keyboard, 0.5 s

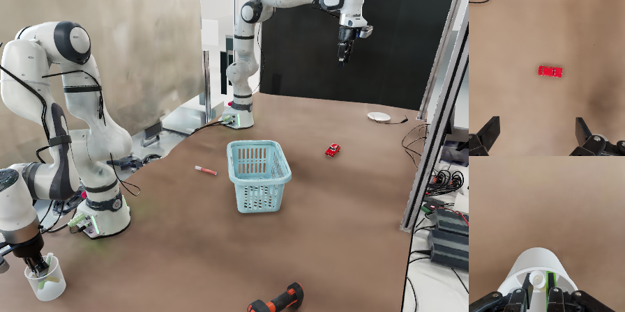R -570 779 652, -8 100 5, -79 -9 61, 22. L 510 399 1537, 1 100 -2, -52 -1 -85, 88. Camera 857, 0 50 86, 100 0 0

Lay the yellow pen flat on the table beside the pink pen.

R> s1 x22
